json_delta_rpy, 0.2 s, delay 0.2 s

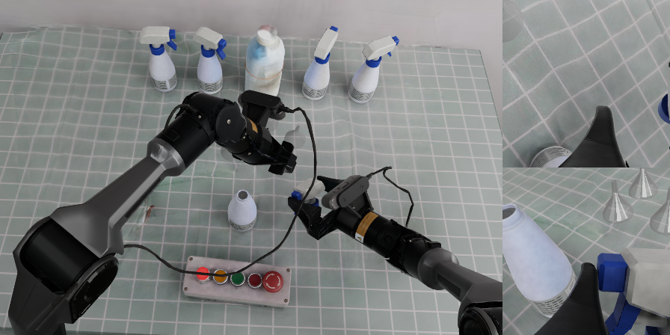R 321 -117 113, 61 71 -35, 66 -71 -26, 74. L 358 -53 170, 14 -50 -85, -50 -78 37, 55. Camera -2 3 861, 44 -2 -90, 2 -100 3

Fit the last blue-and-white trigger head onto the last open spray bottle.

{"right": {"position": {"x": 1.2, "y": 3.1, "z": 1.3}, "rotation": {"roll": -0.2, "pitch": -0.8, "yaw": 1.5}, "grip": 0.63}, "left": {"position": {"x": -3.6, "y": -4.0, "z": 1.7}, "rotation": {"roll": -0.1, "pitch": 1.1, "yaw": -0.6}, "grip": 0.54}}
